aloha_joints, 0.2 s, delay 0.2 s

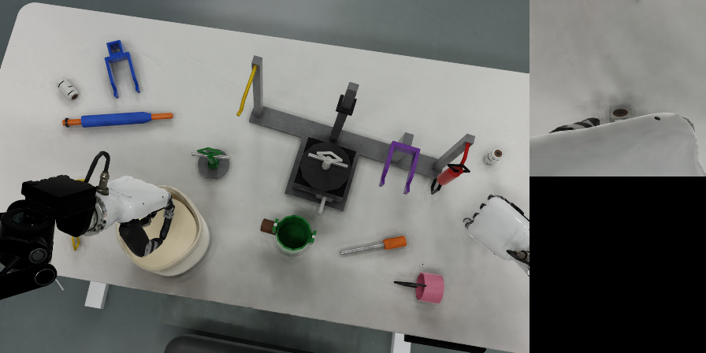R joints 76 -56 -38 71 -129 -36 7, 392 -406 13, 1 -9 -100, 59 81 -7, 37, tips -42 126 185, -42 180 195, -48 131 147, -67 136 137, -87 143 130. L joints -129 56 41 -127 29 -8 31, 260 146 189, -43 -39 -82, 90 -21 -37, 0, tips 18 121 194, 17 161 197, 28 130 154, 49 134 149, 71 139 144. Camera 182 -23 967, 25 4 -97, 16 -99 0
[-2.257, 0.977, 0.709, -2.219, 0.506, -0.141, 0.545, 0.00, 0.018, 0.121, 0.194, 0.017, 0.161, 0.197, 0.028, 0.130, 0.154, 0.049, 0.134, 0.149, 0.071, 0.139, 0.144, 1.331, -0.982, -0.670, 1.245, -2.252, -0.633, 0.116, 0.39, -0.042, 0.126, 0.185, -0.042, 0.180, 0.195, -0.048, 0.131, 0.147, -0.067, 0.136, 0.137, -0.087, 0.143, 0.130]

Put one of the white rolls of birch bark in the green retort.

[-2.381, 0.973, 0.858, -2.010, 0.530, -0.259, 0.554, 0.00, 0.018, 0.121, 0.194, 0.017, 0.161, 0.197, 0.028, 0.130, 0.154, 0.049, 0.134, 0.149, 0.071, 0.139, 0.144, 1.270, -0.994, -0.573, 1.245, -2.286, -0.600, 0.140, 0.05, -0.042, 0.131, 0.183, -0.042, 0.175, 0.195, -0.048, 0.131, 0.147, -0.067, 0.136, 0.137, -0.087, 0.143, 0.130]
